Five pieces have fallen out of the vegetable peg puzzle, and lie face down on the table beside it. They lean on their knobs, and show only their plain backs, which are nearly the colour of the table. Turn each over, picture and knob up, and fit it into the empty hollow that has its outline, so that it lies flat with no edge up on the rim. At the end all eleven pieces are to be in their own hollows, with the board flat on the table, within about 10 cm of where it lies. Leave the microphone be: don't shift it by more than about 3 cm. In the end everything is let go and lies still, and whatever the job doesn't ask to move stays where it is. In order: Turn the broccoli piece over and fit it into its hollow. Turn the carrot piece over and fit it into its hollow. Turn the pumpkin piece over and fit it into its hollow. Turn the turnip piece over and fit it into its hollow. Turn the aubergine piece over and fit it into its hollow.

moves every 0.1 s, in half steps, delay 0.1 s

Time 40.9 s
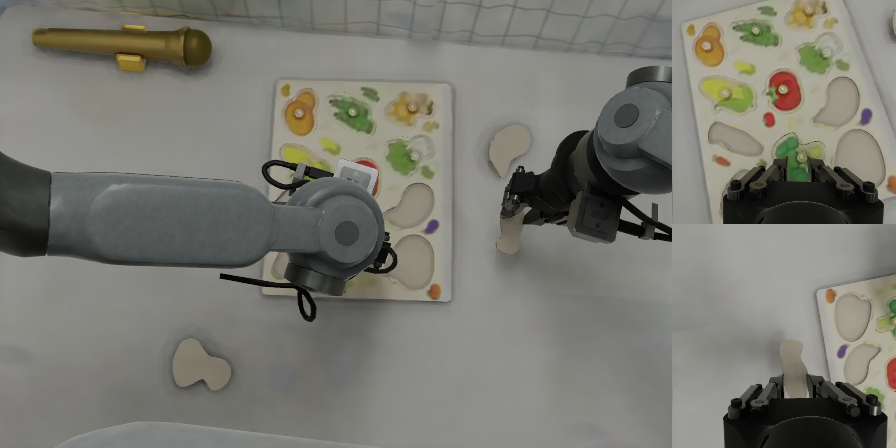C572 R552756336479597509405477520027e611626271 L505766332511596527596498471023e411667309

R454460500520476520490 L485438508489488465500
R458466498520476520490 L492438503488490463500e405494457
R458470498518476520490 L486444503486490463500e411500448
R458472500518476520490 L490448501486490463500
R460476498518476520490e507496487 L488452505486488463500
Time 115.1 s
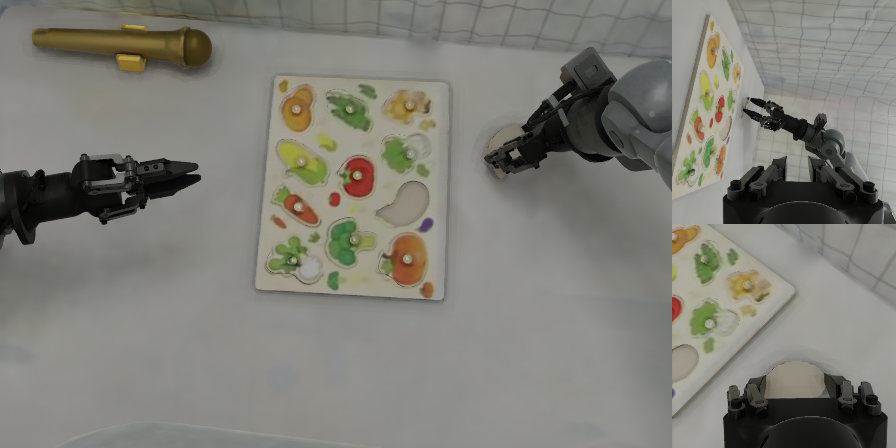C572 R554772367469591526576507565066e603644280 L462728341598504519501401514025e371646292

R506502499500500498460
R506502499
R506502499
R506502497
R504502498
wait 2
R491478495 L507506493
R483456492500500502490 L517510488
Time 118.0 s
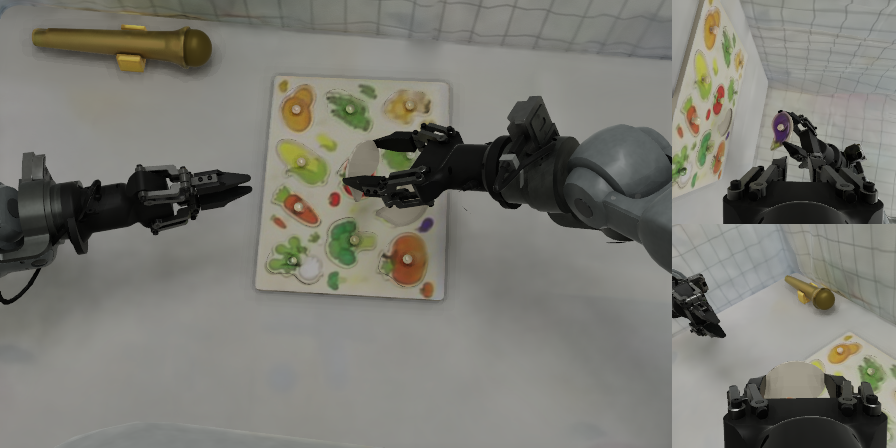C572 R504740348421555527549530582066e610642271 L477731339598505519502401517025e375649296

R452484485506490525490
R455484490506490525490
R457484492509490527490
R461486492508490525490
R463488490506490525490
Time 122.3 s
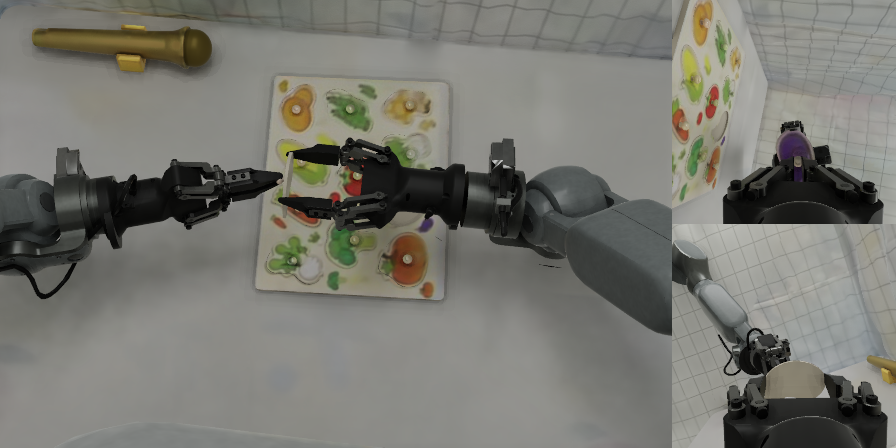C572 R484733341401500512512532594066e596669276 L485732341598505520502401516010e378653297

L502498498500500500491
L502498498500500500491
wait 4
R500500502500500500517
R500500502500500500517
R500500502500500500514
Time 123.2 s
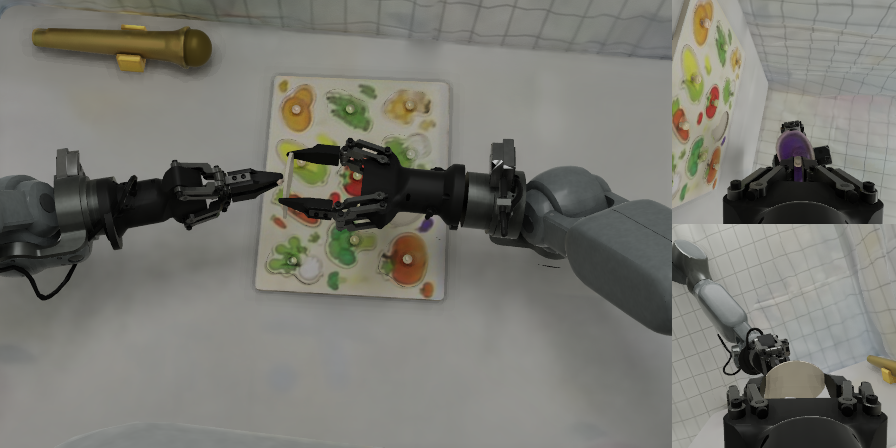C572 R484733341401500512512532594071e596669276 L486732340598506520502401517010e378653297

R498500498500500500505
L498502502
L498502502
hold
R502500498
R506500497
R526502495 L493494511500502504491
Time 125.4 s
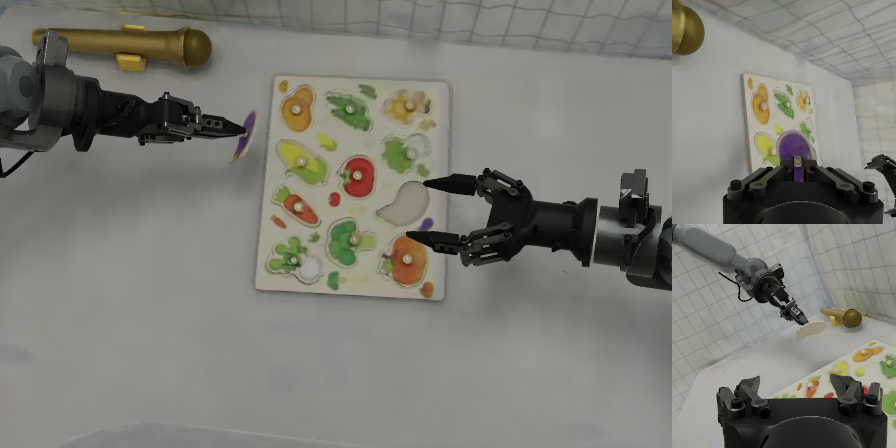C572 R522740334407527523532538587081e616654256 L472749362584554508555418485010e385640306

R557508490492512481500 L484530524517512530491
R551506489492512481500 L486530517515512531491
R550506493492512481500 L487530515515512533491
R543506492492510483500 L491526515515514533491
R544506494492510483500 L493524513515514531491
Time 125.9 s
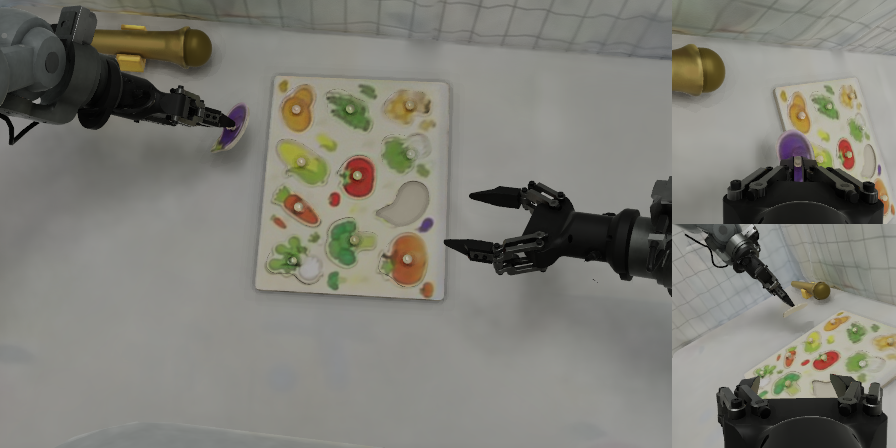C572 R534743332415545528547537580081e621646247 L467757368566575510573440467010e391635310

R539506492492510481500 L491524511515512531491
R538504494492512481500 L491524507515512533491
R532500495492512483500 L494522505515514533491
R531502493492510483500 L496520504515514531491
R529502493492510483500 L494522505515514531491
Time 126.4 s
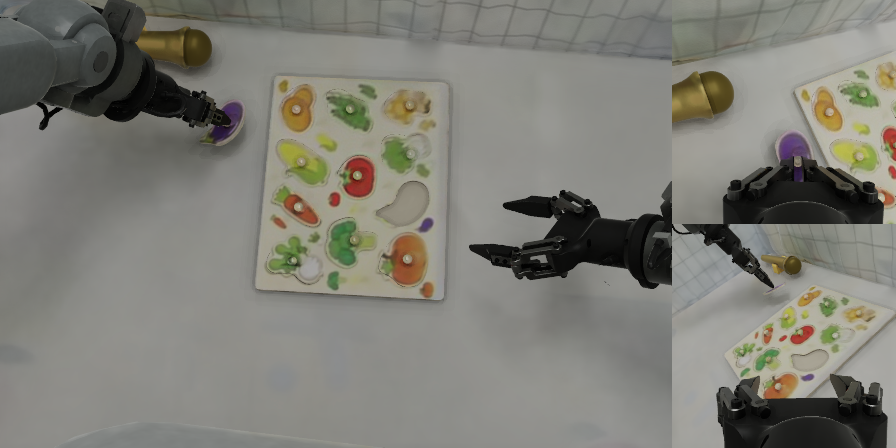C572 R543746330427561531560534573081e624640241 L465763371543589516582469452010e399629314

R528502495492510483500 L494522503515512531491
R524502496492510483500 L498520500515512531491
R522500498492510483500 L498518498513512527491
R512496499497506488500 L500510498506508516491
R508494501499506492500 L498510498503504508491
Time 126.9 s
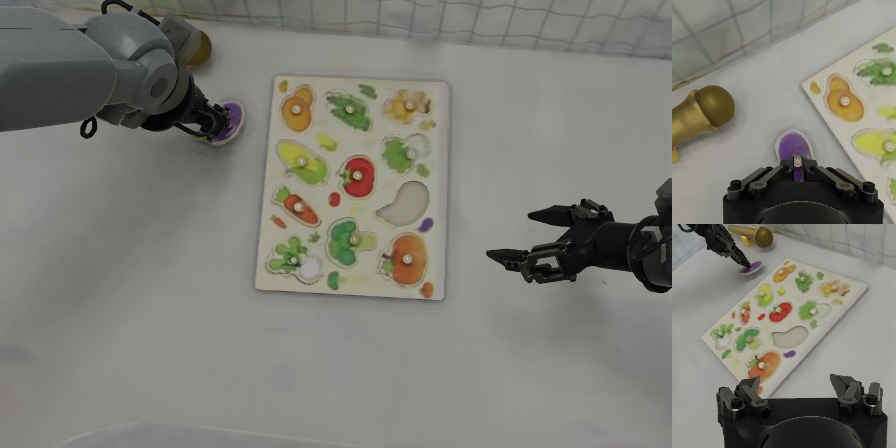C572 R548747329440573532570529565081e625637237 L463768373522595524581496441010e408627318

R514500499497506492500 L494510501
R514500499495506492500 L496512500502500504491
R514498501497504494500 L496514498
R512498501500502496500 L498516498
R514500499 L498514498
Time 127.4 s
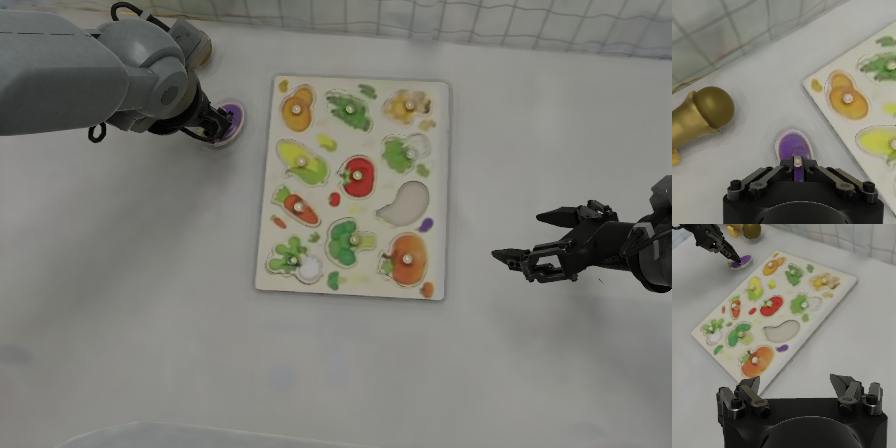C572 R551748328446578532574527562081e626637235 L463770373519595526580501441010e410628318

R508500499 L498508498
R506500499 L498504496
L498504496
L498504496
L498504496
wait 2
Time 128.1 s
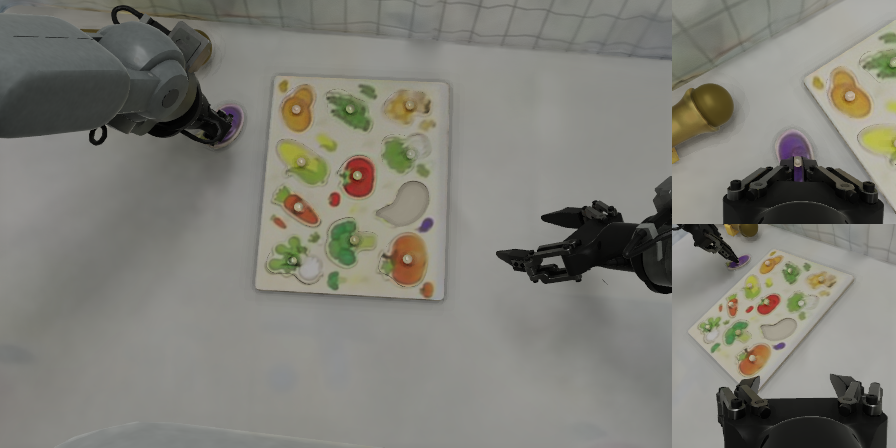C572 R552748328446578532575526561081e626636235 L463771373518595526581501441010e411629318

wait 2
R500500502495504492500 L500500498498500500515
R500500502492508485500 L500498500498500500515
R490494503492508485500 L500492500500500500513
R484494502493506487500 L500488502
R484494504497502492500 L500478502
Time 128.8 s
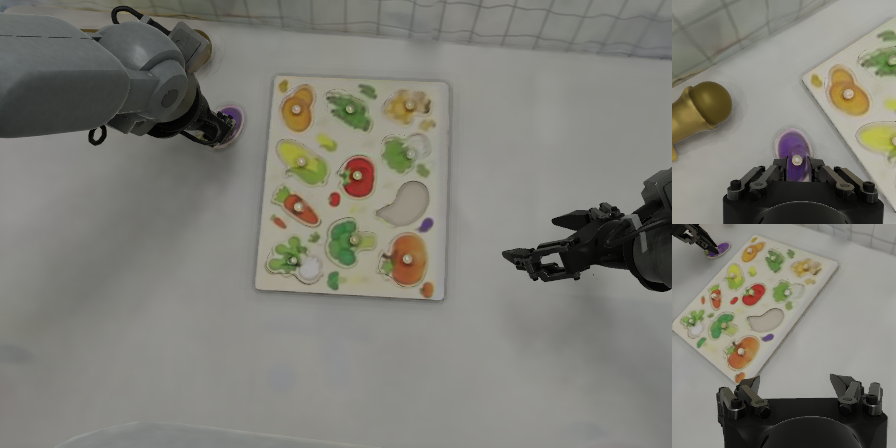C572 R555749328457585531581521555081e626636236 L463771373519595525580500440024e410628318

R484494504 L498472502
R490498501 L496470500
R492498501e499488512 L496472496
R492498501e497488514 L495474494
R492498503 L495478494
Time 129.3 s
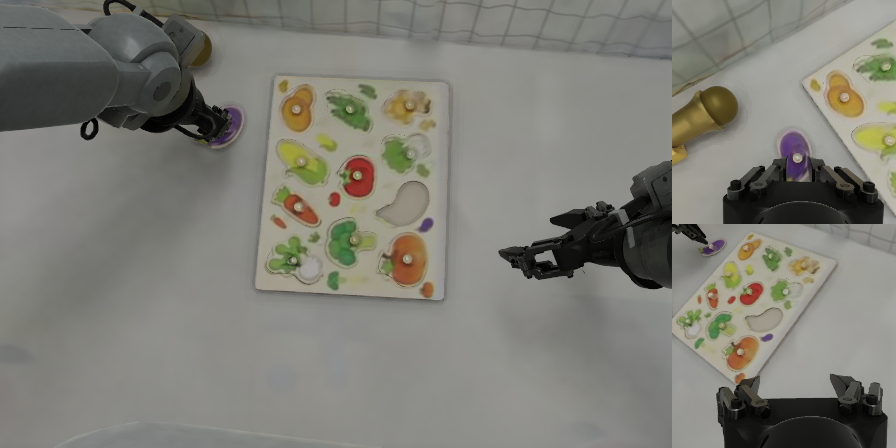C572 R554748328459586530582520554081e625635237 L462765372519595526580500440024e408624317

R492500503 L496486496
R496502498 L496488496498500500500
L495488494
L496488498
L498500500e510492503
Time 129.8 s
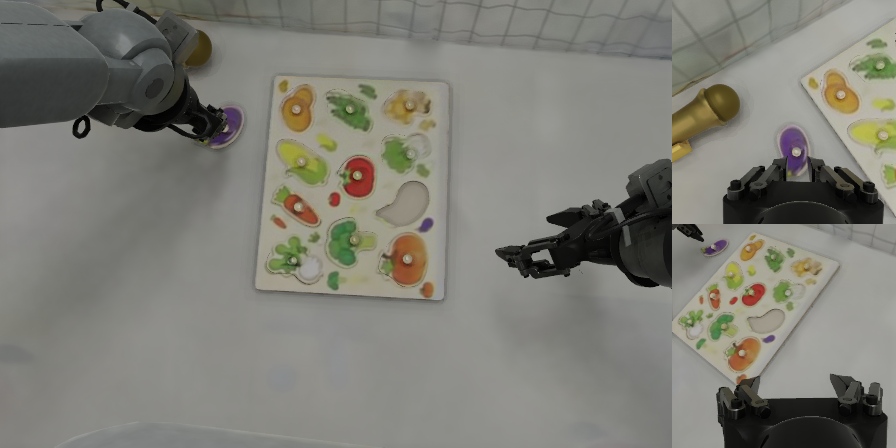C572 R553748328459586530582520555081e625634238 L461762370519595525580500440024e407621317

Re499486508 L500506504e515498505
Re499486510 L503506506
L501502506
hold
L502498504
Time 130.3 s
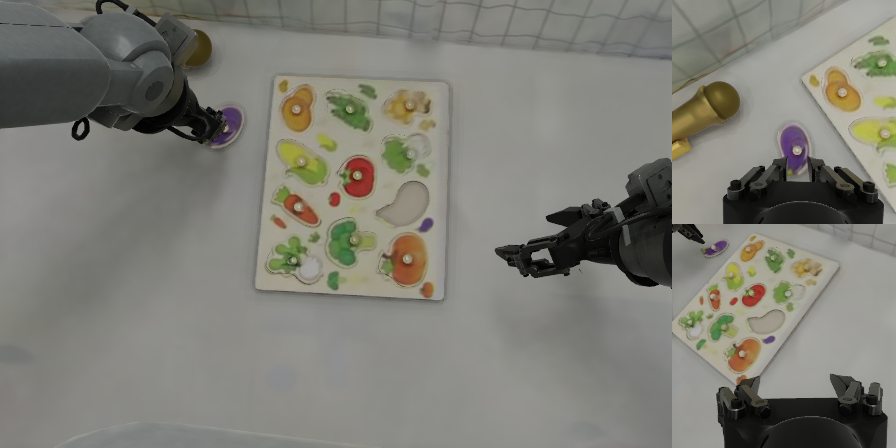C572 R552748329459586530581520555081e625633239 L461764370519595525580500440024e408621317

L502498504
hold
hold
hold
L504512504498500502500
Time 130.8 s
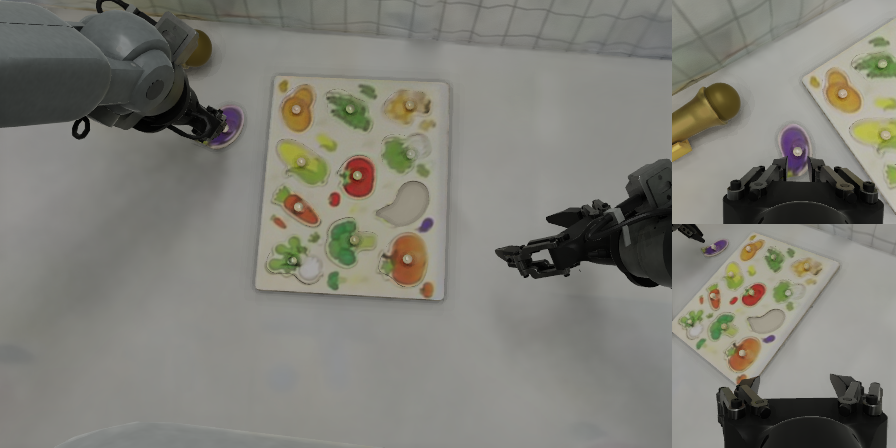C572 R553748328459586530581520555081e625633239 L461763371519595525580500440024e408621317

L507524505
L507524505
L503518506
L505514508498500500500
L505514506
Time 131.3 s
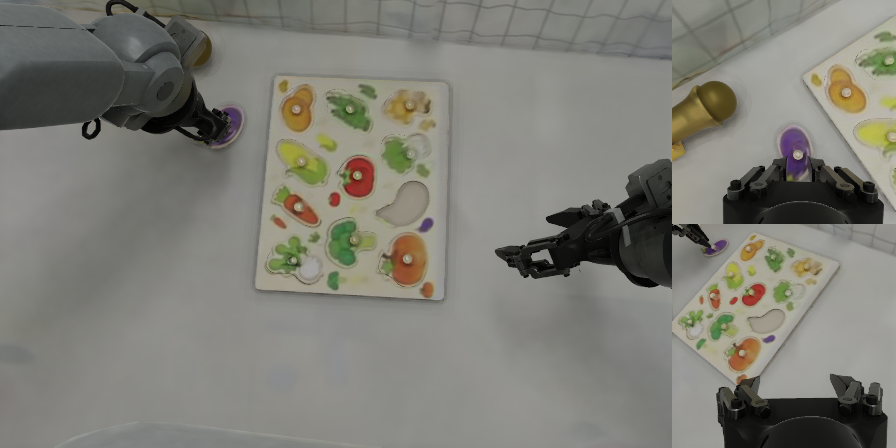C572 R553748328459586530581520555081e625633239 L462768372518596523580500440024e411624318

L504512504
L502512502
L504510502
L505510506
L504508504
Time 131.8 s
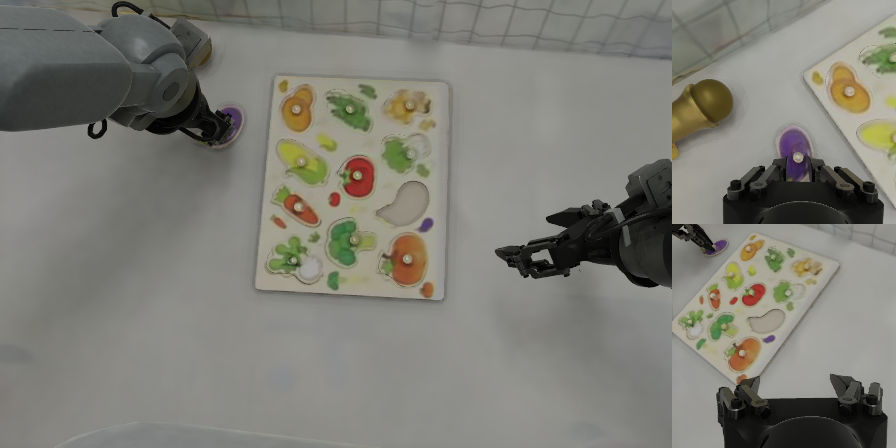C572 R553748328459586530581520555081e625633239 L462771372517596523580500440024e413627319

L504504502500500500476
L502500502500500500476
L502498502500500500486
L502500500500500500491
L502500500500500500491
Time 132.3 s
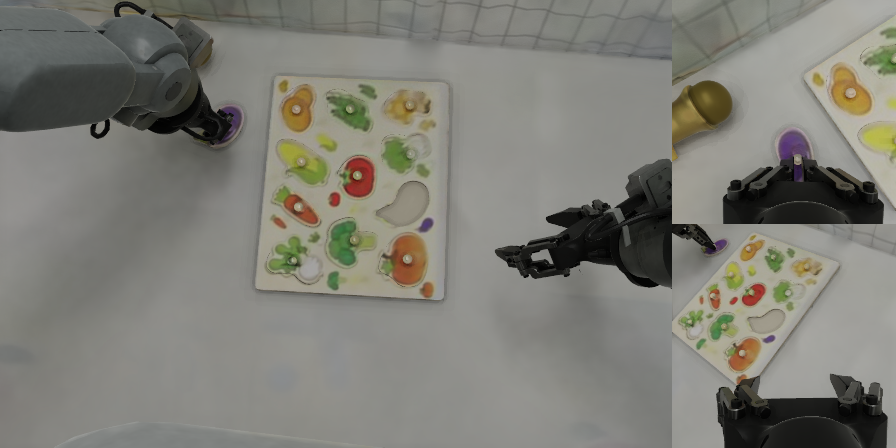C572 R553748328459586530581520555081e625633239 L463772373517596523580500440010e413628319

L502500500500500500491
hold
hold
hold
hold
L498500500
L498500498502500498491
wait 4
L498498502502500500515
L500498502502500500515
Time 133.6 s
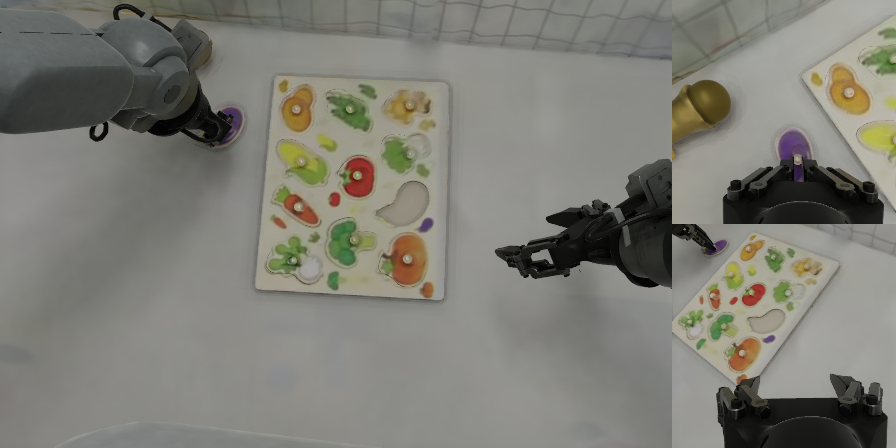C572 R553748328459586530581520555081e625633239 L463772373518596523580499440011e413628319

L500492500500500500513
L500488500
L498480500
L498474496
L496472496
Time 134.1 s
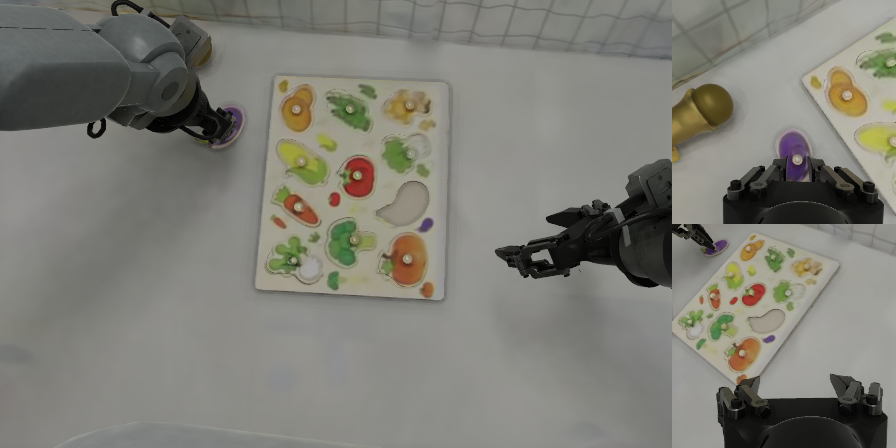C572 R553748328459586530581520555081e625633239 L463769373518595524580500440024e412626318

L495476494
L493480493
L493480491
L493482491
L493486489
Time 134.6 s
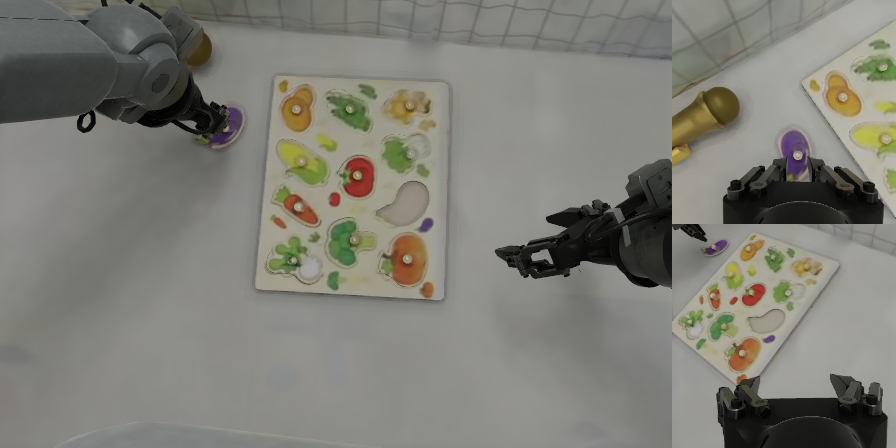C572 R553748328459586530581520555081e625633239 L462763372518595524580500440024e409621317

L495498492
L500508498
L500512500
L502508500
L502504500
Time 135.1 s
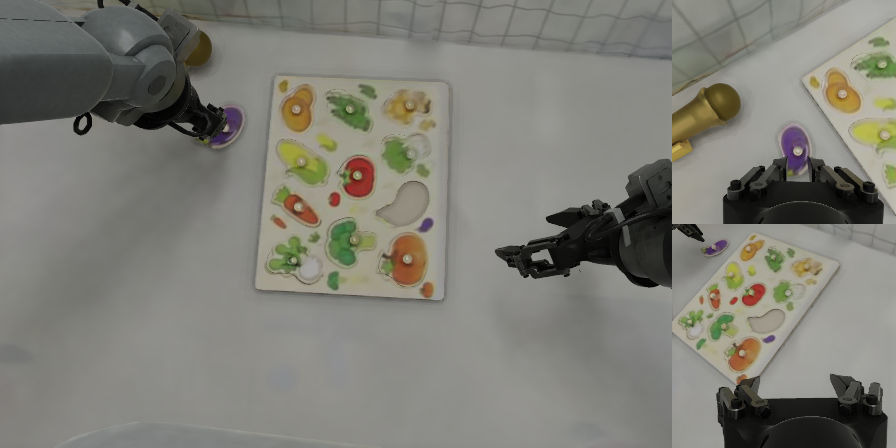C572 R553748328459586530581520555081e625633239 L461763371518595524580500440024e409621317

hold
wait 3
L504514504
L507524505
L505524506
L505518506
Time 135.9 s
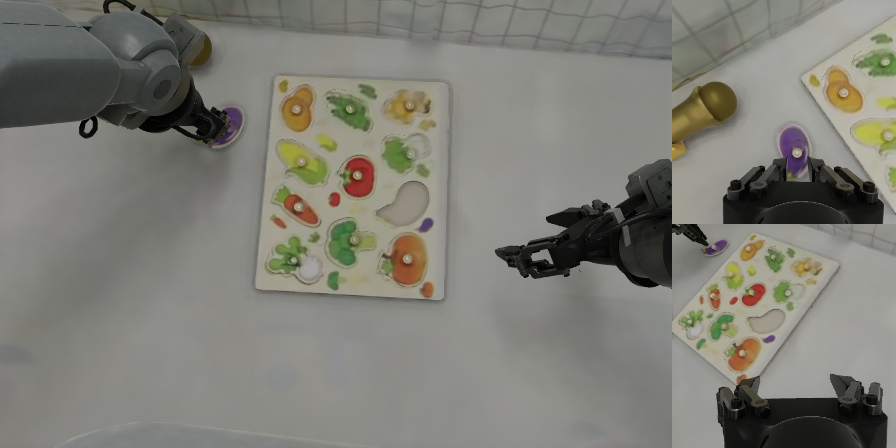C572 R553748328459586530581520555081e625633239 L462766371518596523580500440024e410623318

L505514508
L507514505
L505510506
L504510504
L504510504
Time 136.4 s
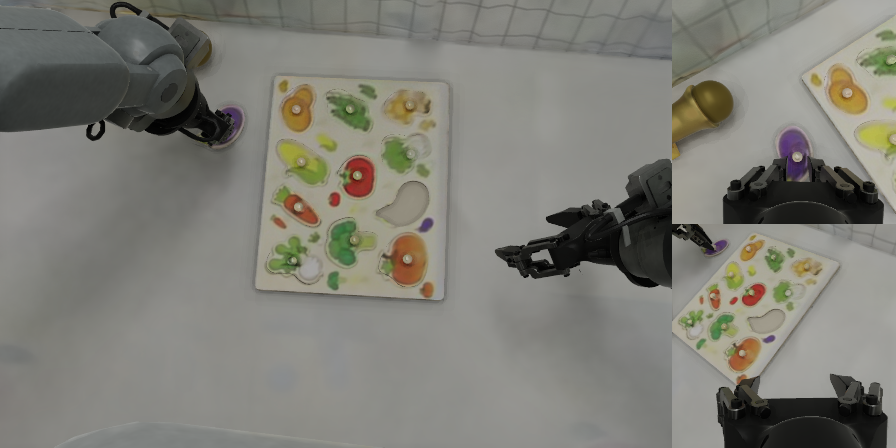C572 R553748328459586530581520555081e625633239 L462770372518596524580500441024e412626319

L504510504
L502506504
L502502504500500500476
L502500502500500500476
L502500502500500500486
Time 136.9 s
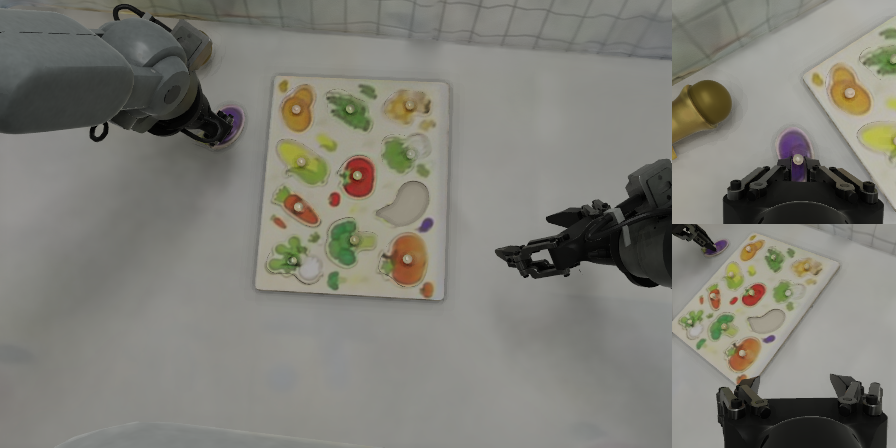C572 R553748328459586530581520555081e625633239 L463772373518595524580500441013e413628319

L502500500500500500491
L502500500500500500491
L502500500500500502491
hold
hold
hold
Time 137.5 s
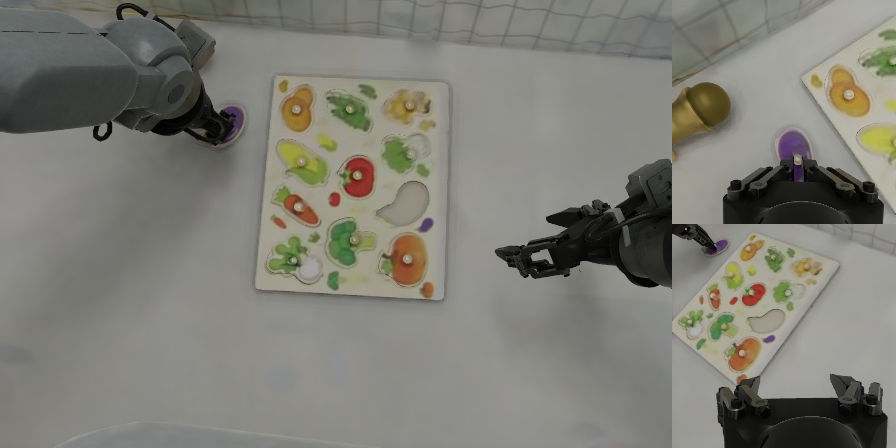C572 R553748328459586530581520555081e625633239 L463772373517596524580500441010e413628319

hold
L498500500
L496500500
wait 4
L498498500500500500515
L498498500500500500515
L500492500502500500513
L500488500
L500480500
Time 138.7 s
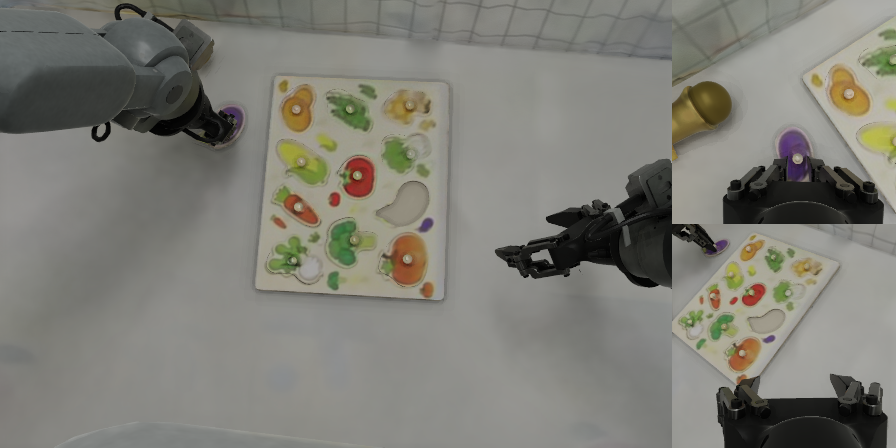C572 R553748328459586530581520555081e625633239 L463771373517596524581500441024e413627319

L498474500
L496472498
L495474494
L495476492
L495478492
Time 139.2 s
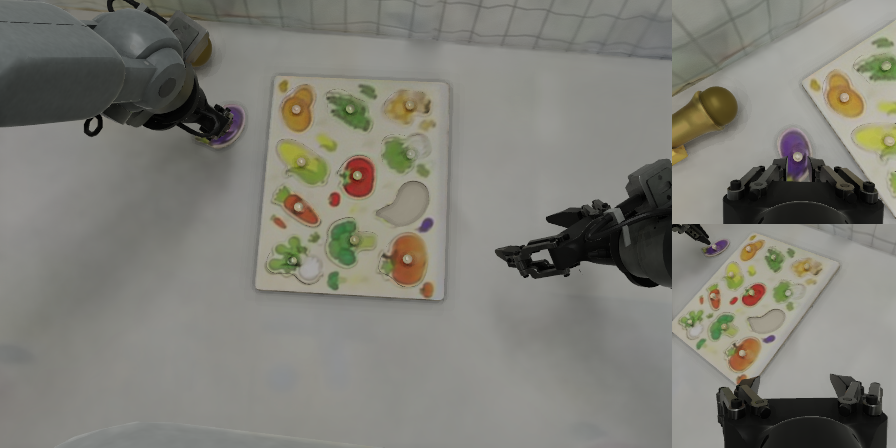C572 R553748328459586530581520555081e625633239 L462765372517595525580501441024e410623318

L493482493
L493486491
L495498494
L500506500
L500510502
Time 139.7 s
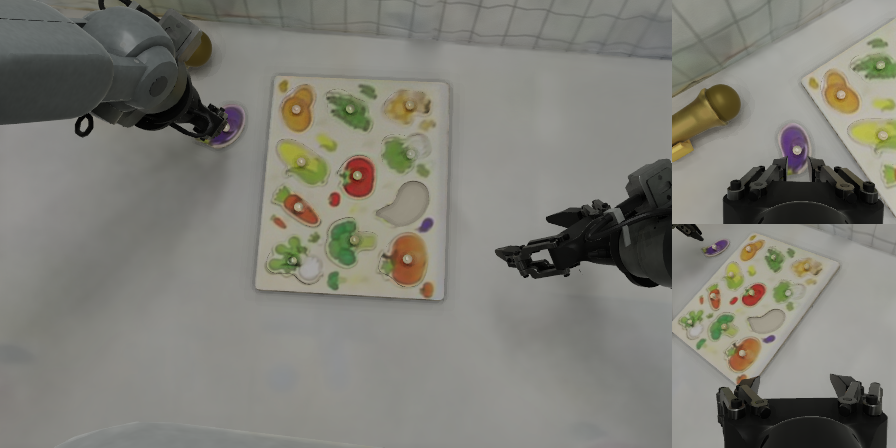C572 R553748328459586530581520555081e625633239 L461762371517595524580501441024e408620317

L502506502
L502504502
hold
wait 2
L507514505
L507524507
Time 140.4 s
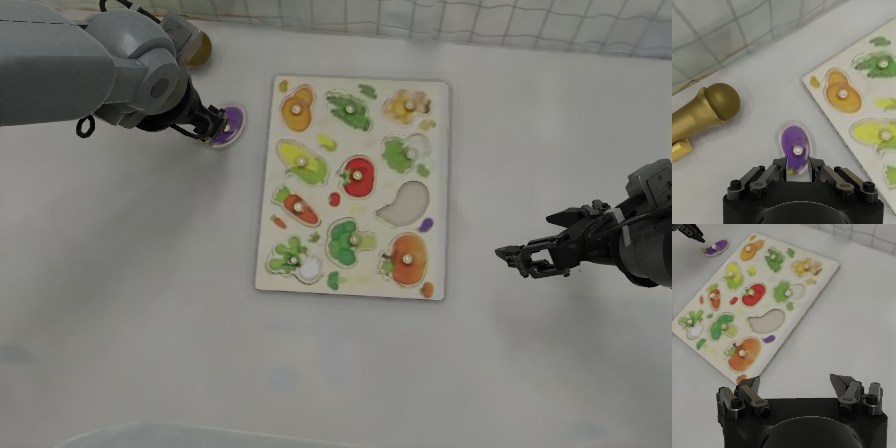C572 R553748328459586530581520555081e625633239 L461764371517595525581501441024e409621317

L507524505
L507518507
L507514507
L507512505
L505510506
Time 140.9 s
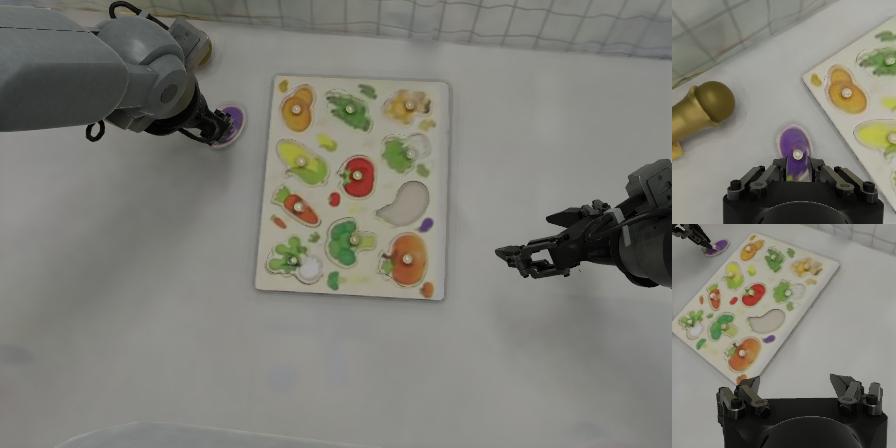C572 R553748328459586530581520555081e625633239 L462769372517595524581501441024e412625318

L507510505
L507510505
L507510505
L506508503
L504504504500500500476
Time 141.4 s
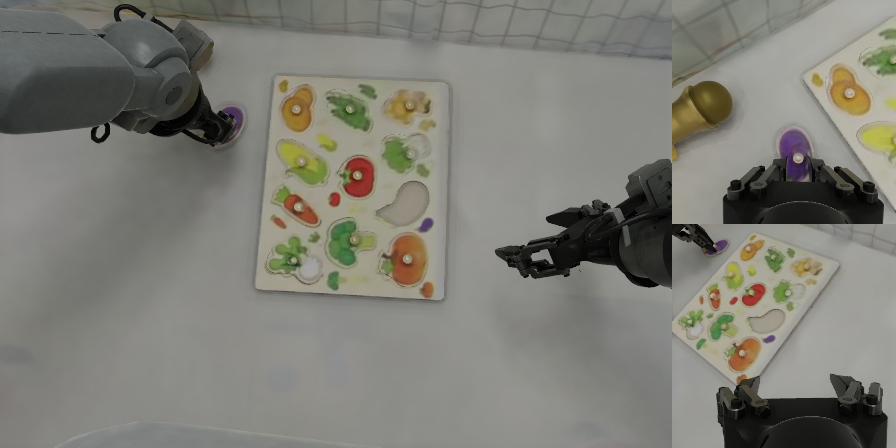C572 R553748328459586530581520555081e625633239 L462772373517595524581501441024e413628319

L504500502500500500476
L504498502500500498486
L502498500500500498491
L502498502500500500491
L500500502500500500491
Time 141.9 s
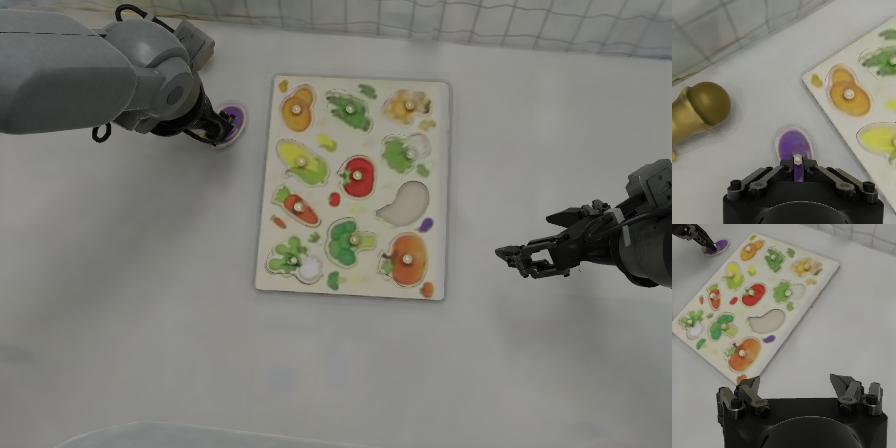C572 R553748328459586530581520555081e625633239 L463772373518595524580500441010e413628319

L502500500
L500500500
hold
hold
L498500498
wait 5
L498498500500500498515
L498498500500500498515
L498492500500500500513
L500488500
L498480498
L496476496
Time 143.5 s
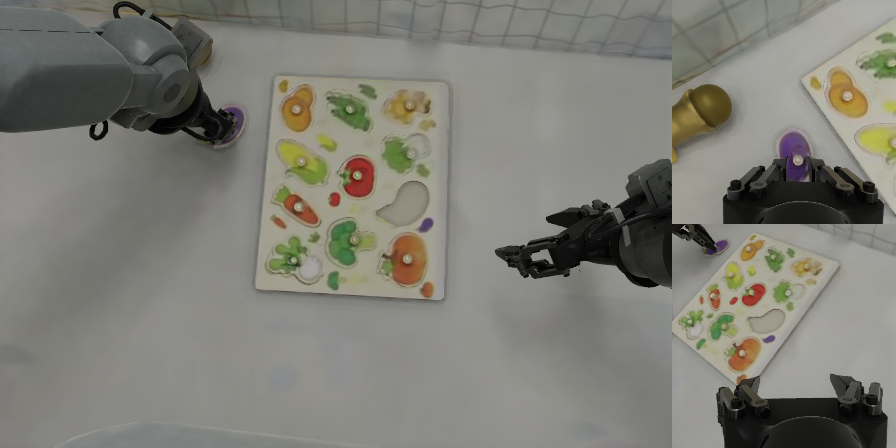C572 R553748328459586530581520555081e625633239 L463770373518595524580500440024e412627319

L495474494
L495476492
L493478493
L493480491
L491484491
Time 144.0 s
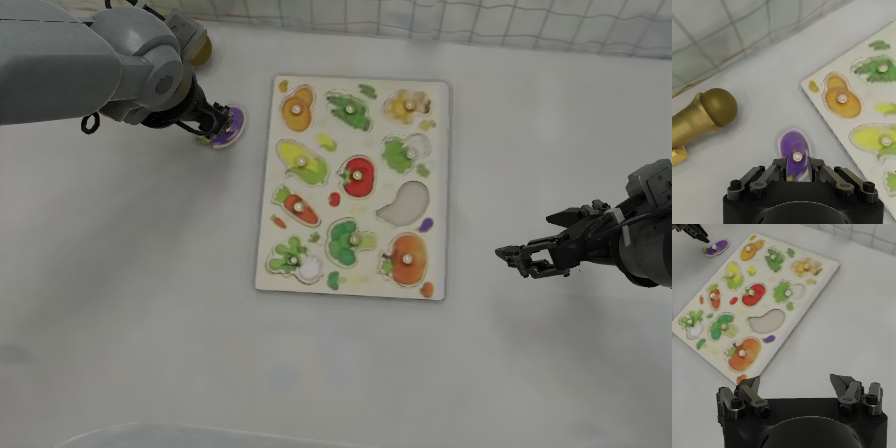C572 R553748328459586530581520555081e625633239 L462764372518595524580500440024e410622318

L491488489
L493498495
L498508498
L500512500
L500508498
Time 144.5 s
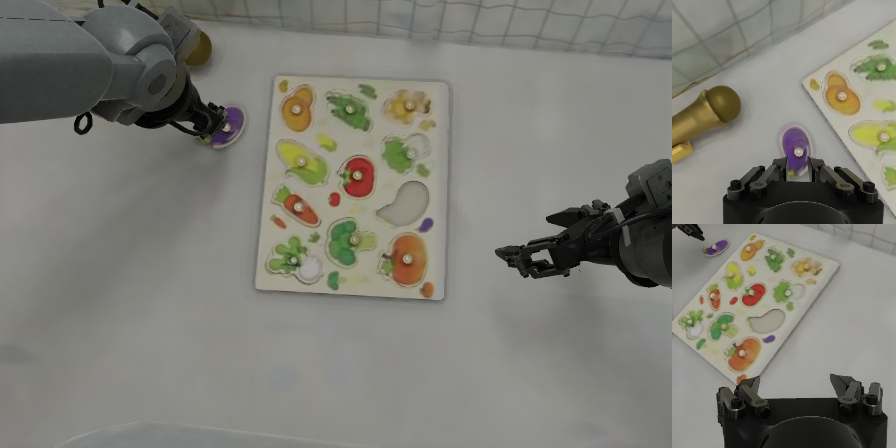C572 R553748328459586530581520555081e625633239 L461763371518595524580500441024e408620317

hold
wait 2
L504516504
L507526505
L506526503
L507518505
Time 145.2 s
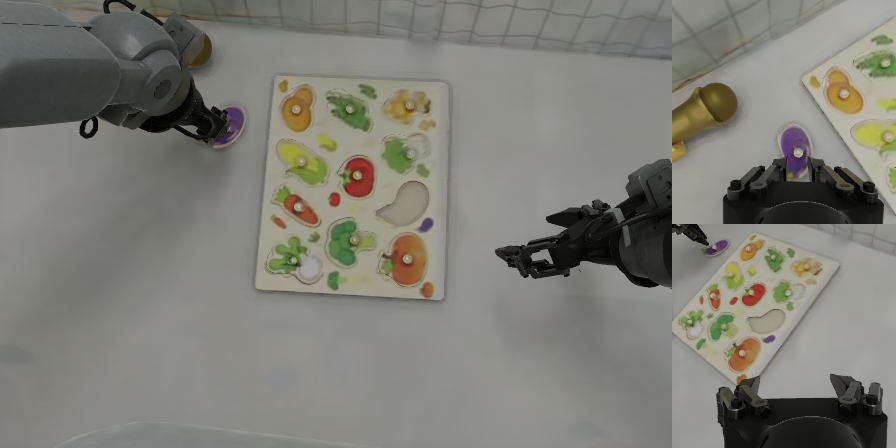C572 R553748328459586530581520555081e625633239 L462766371518595524580500441024e410623318

L507516507
L509514505
L506512503
L506510503
L506510503
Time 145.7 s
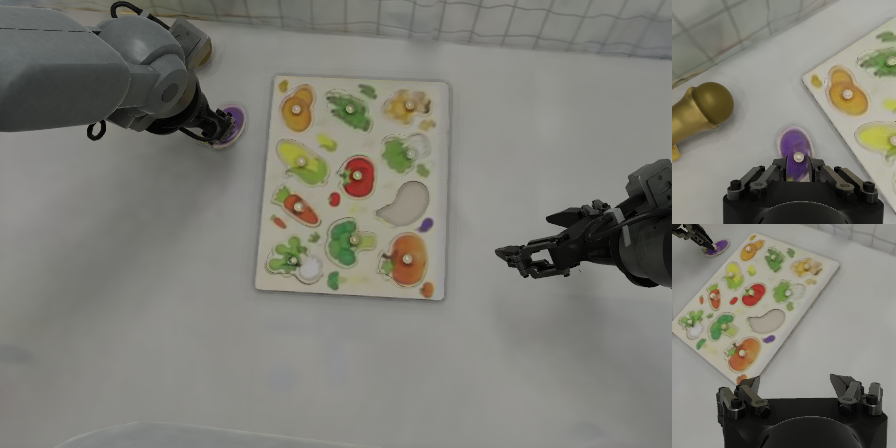C572 R553748328459586530581520555081e625633239 L462770373518595524580500441024e412626319

L506512503
L506508501
L504504500500500500476
L504500502500500500476
L504500502500500500486
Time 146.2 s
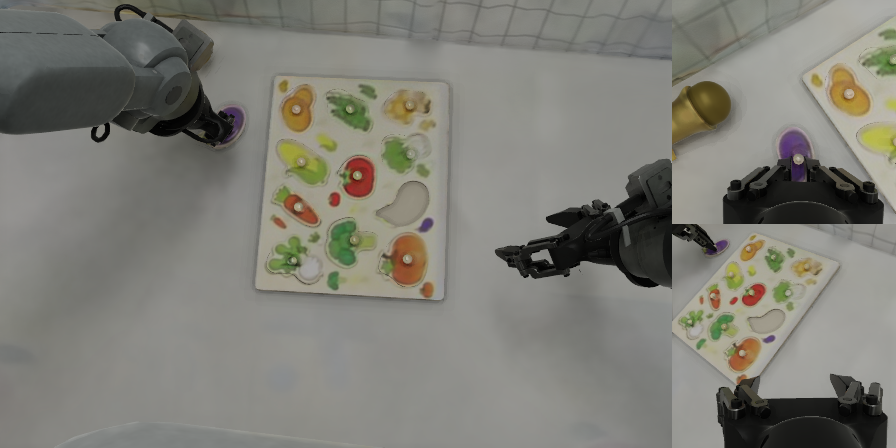C572 R553748328459586530581520555081e625633239 L463772373518595524580500441013e413628319

L504500500500500500491
L502500498498500500491
L502500498498500500491
hold
hold
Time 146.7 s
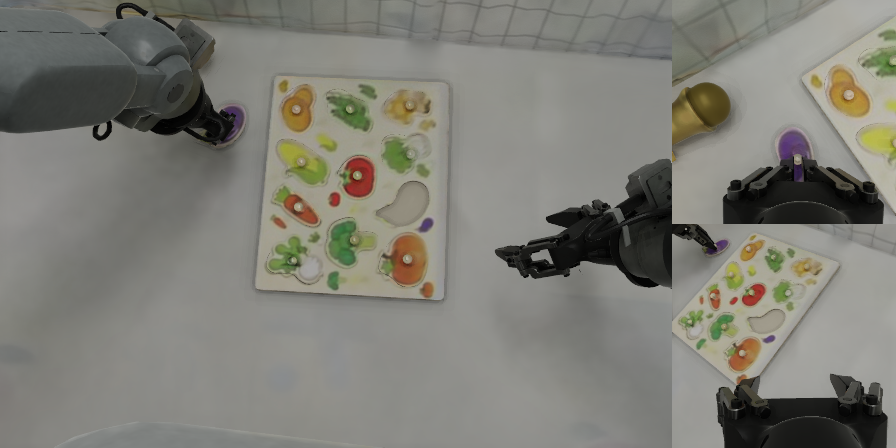C572 R553748328459586530581520555081e625633239 L463772373518596524580500441010e413628319

hold
hold
L498500500
L496500498502500500491
L496500498
L496500498
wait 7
L500498500500500500515
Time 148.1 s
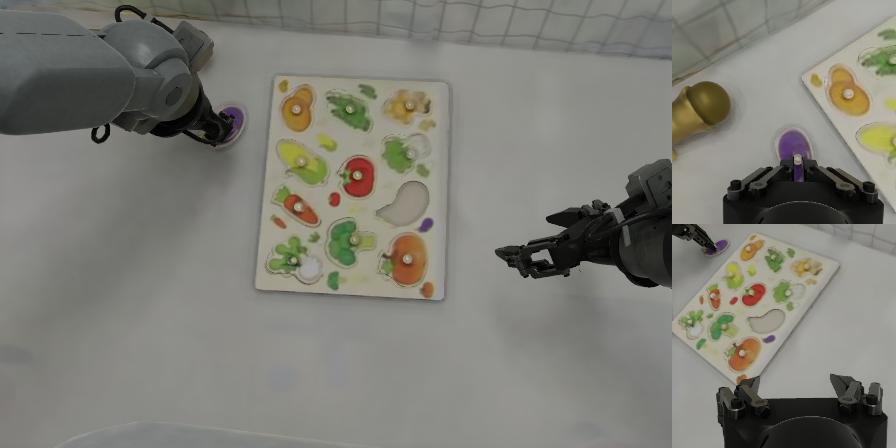C572 R553748328459586530581520555081e625633239 L463772373518595524580500441010e413628319

L500498500500500500515
L500494500500500500513
L500490500
L500480500
L498474496
